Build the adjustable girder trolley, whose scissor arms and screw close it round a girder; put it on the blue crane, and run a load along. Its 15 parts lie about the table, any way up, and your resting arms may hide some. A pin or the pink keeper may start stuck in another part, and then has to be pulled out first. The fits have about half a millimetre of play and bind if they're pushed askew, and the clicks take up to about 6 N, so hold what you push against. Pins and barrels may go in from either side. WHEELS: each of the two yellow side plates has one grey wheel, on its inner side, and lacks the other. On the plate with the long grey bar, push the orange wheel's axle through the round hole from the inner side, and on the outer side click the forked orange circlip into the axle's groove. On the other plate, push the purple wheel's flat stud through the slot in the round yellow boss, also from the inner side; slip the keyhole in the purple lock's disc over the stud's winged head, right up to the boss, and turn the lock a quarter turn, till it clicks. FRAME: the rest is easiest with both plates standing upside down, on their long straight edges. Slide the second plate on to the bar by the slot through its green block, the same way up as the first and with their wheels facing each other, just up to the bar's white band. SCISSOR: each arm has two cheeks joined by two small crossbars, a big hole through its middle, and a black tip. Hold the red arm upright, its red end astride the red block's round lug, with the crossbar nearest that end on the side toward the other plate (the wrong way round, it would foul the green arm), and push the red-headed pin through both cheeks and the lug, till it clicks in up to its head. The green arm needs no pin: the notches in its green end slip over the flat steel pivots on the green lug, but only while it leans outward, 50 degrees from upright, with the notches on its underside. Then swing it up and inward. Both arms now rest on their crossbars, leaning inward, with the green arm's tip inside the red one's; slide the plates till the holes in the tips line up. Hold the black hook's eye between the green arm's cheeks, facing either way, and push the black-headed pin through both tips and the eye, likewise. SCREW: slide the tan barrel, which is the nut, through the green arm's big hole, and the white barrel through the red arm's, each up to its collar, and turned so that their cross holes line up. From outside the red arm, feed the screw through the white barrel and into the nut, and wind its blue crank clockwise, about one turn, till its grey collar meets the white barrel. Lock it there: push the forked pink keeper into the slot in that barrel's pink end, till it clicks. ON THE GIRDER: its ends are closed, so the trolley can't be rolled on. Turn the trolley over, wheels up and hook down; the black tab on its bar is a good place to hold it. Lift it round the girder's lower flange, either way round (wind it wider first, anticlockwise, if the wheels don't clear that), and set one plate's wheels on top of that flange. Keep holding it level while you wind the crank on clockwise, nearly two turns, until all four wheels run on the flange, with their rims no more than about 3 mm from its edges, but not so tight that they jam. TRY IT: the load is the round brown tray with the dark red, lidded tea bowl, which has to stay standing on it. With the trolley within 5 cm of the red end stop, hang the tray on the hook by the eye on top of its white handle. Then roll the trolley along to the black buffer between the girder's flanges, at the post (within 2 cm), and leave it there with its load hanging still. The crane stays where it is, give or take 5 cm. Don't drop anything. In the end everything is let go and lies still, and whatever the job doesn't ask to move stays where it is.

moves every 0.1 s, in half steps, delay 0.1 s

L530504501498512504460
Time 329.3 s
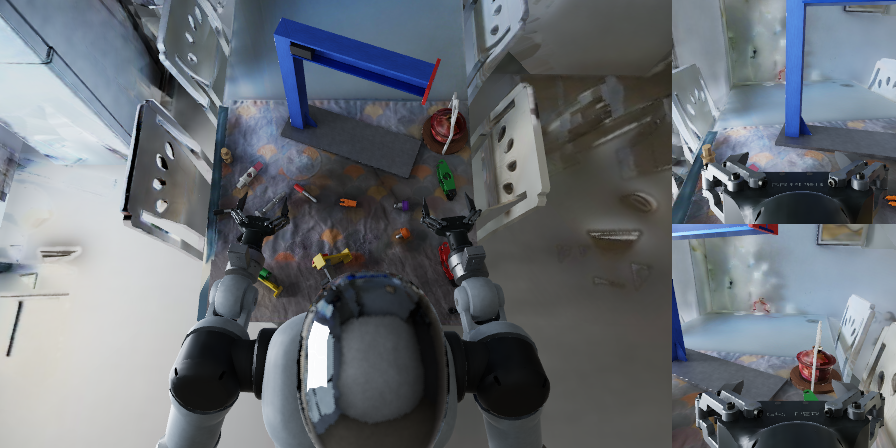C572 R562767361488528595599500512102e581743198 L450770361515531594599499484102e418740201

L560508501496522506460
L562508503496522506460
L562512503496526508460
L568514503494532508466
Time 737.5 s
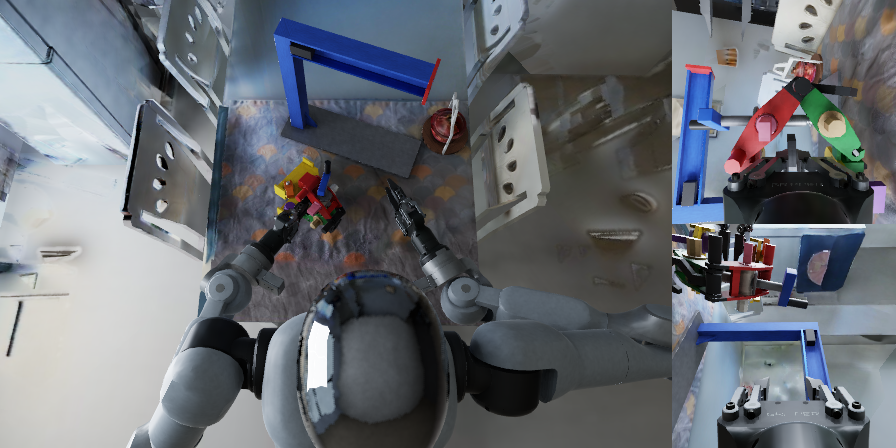C572 R522733351452502588501400503043e641703259 L479755352555522581495597477010e406736205

L505490512524504509492
L507490512524504507492
L502496508512502503492e512510501
Re498508490 Le512506497
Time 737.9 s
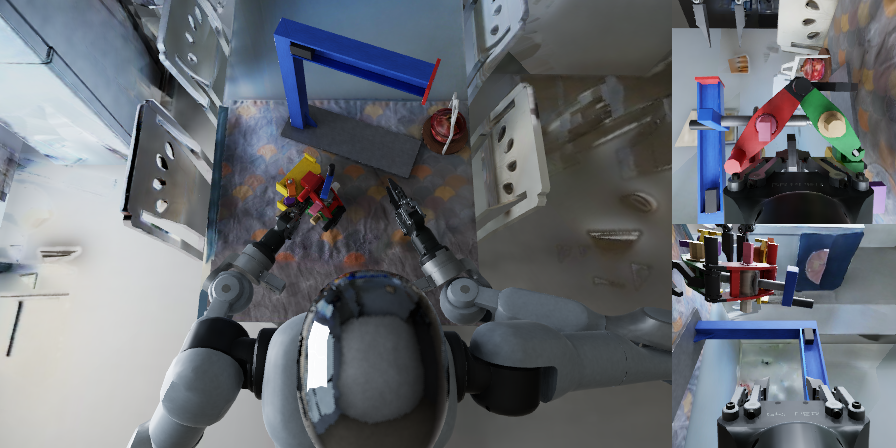C572 R522733351453501588501400501043e641704258 L480754354556513582490599491010e407737205

Re498508490 L498496502
L498494502
L498494502
L500494502
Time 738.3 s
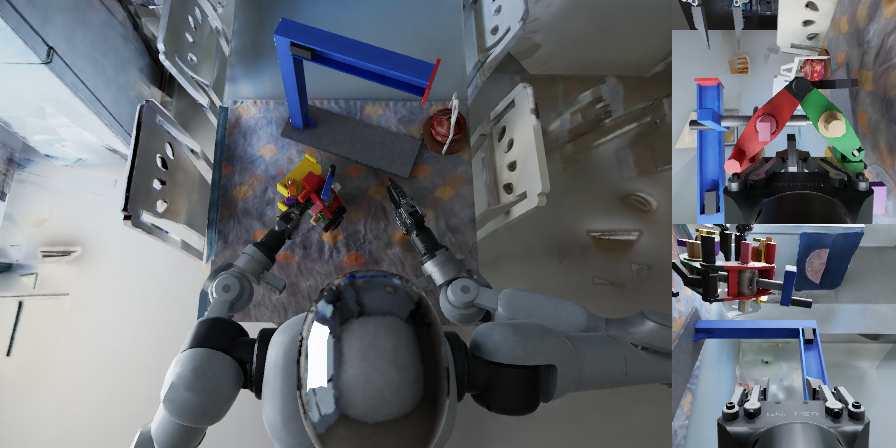C572 R522732352453501588501400501043e640705257 L480754354556513582490599492010e408738205

L500494502
L500494502
L500494502
L500494502
L500494502
L500494502
L500496502
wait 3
L504494506514504507492
L507490512529508513492
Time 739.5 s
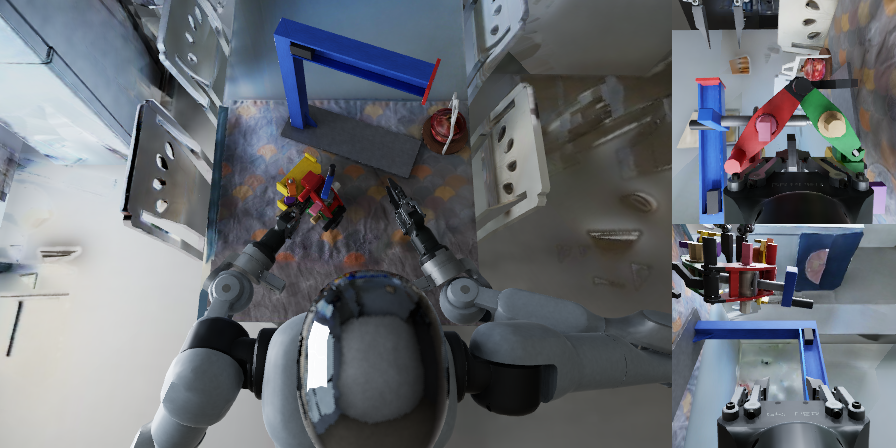C572 R522732352453501588501400501043e640705257 L480753354556511582488599495010e408738206

L509496514531510513492
L507502514531510513492
Re497510486 L507502514531510515492e503520526
Re497512482 L507502514531510515492e507522528
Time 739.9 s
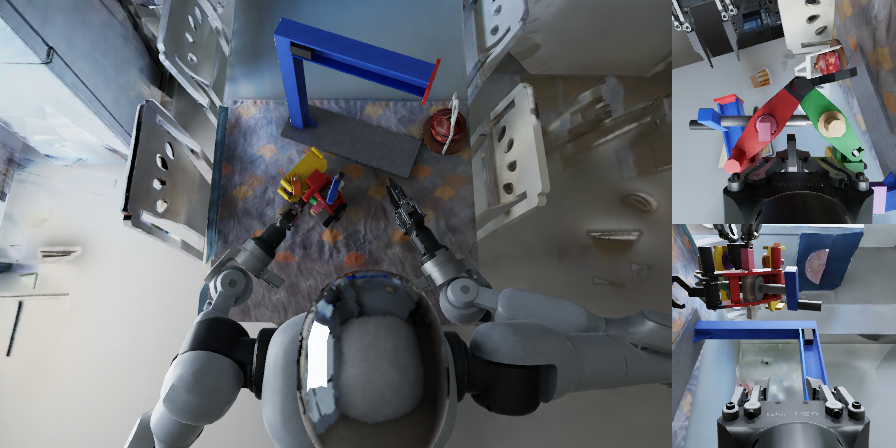C572 R522732352453501588501400501043e640705257 L482750357562497578479596520010e406740211

L507500514531510515492
L507500516529512515492
L509502514529514515492
L507502516531512515492e504524544
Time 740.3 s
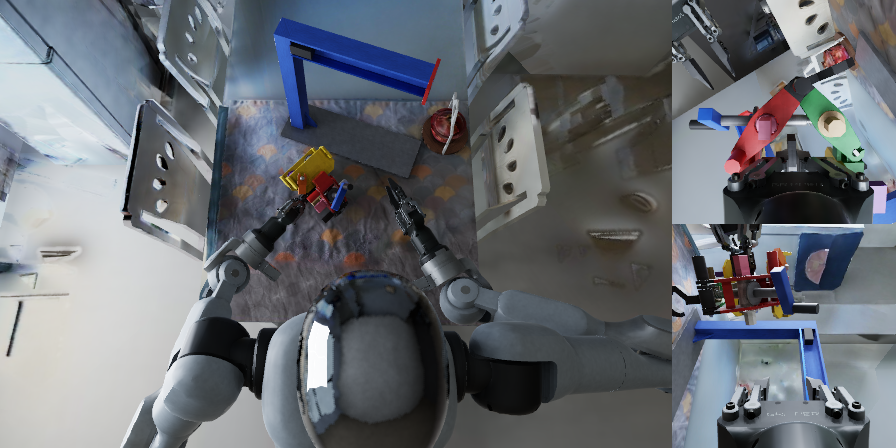C572 R522732352453501588501400501043e640707254 L485748359570486570472585544010e405745219

L509504516529512515492e514528543
Re497512482 L507502518527514513492
Re495514480 L507498518529514515492
L509502518529514517492e505522556
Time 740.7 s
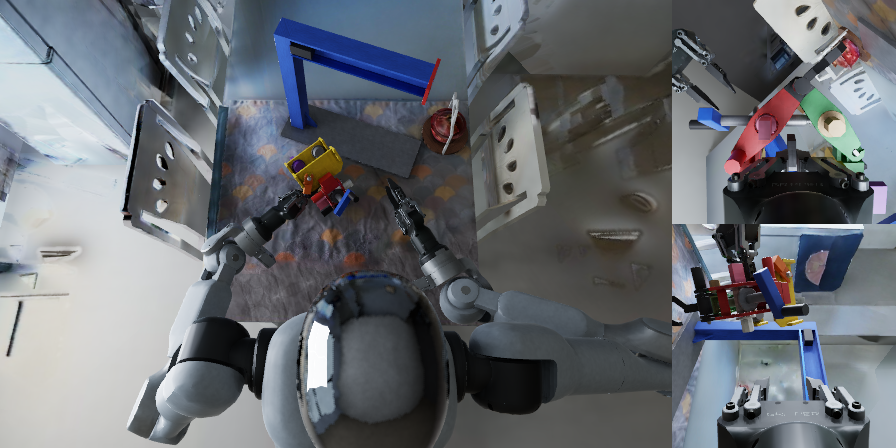C572 R522732352453501588501400501043e640708253 L488746361579479558470570565010e405749229

L513502515529516515492e517524557
L509498522527516513492
L511500522527516515492
Re495512482 L515502519527516515492e517518565
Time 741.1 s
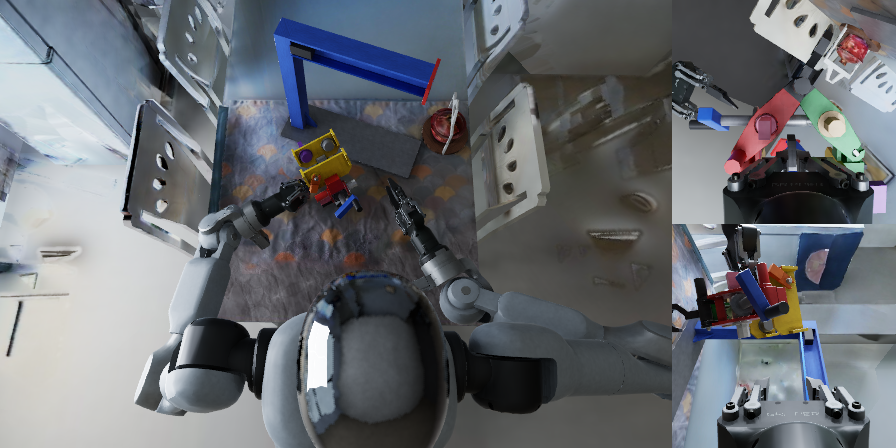C572 R522732352453501588501400501043e639708252 L492745363588478542474550583010e405753242

Re495514478 L517502519527516515492e531522565
L515498523527516513492
L515496525527518513492
L521502523525520515492e524506581
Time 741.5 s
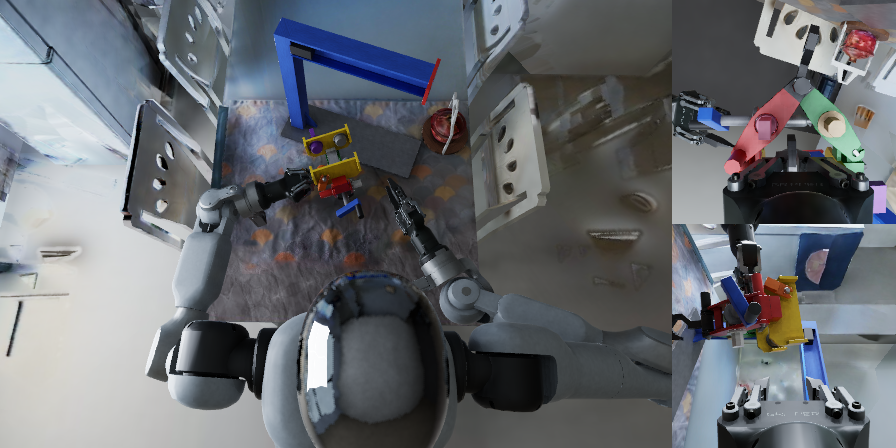C572 R522732352453501588501400501043e639710249 L496745365595481524482528594010e408755256

L525504523525518515492e534508579
Re495512482 L523496527520516509492
Re493514478 L515498521514510507492
L513502517508506506492
